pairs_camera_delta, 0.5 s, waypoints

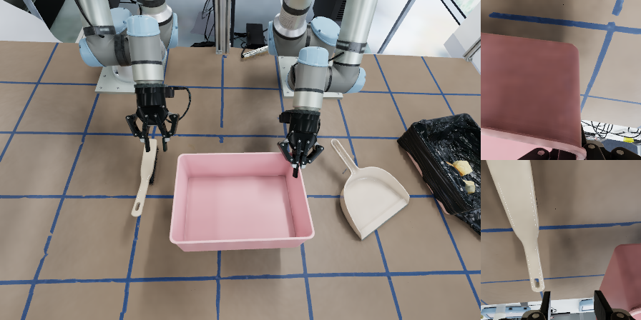R -232 -34 728, 3 97 26, 100 -3 1, 45. L 155 36 724, -11 98 15, 98 8 21, 4. Camera 792, 6 -50 -86

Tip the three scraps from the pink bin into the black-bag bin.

R: position x=+0 y=+0 z=+0 grip=+1 | L: position x=-4 y=+5 z=+10 rotation rx=+0.0 ry=-0.3 rz=+0.4 grip=-4
